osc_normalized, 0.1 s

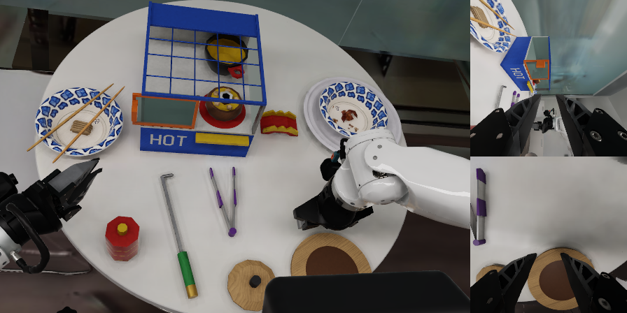R 324 -222 50, 10 0 -100, 1 -100 0, 41. L 390 191 185, 68 -73 0, 0 -1 100, 24. Camera 5 141 856, 50 -23 -83, -13 -97 19

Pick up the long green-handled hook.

[-0.021, 0.101, 0.006, 0.005, -0.046, 0.025, -0.15, 0.000, 0.000, 0.000, 0.000, 0.000, 0.000, 0.33]
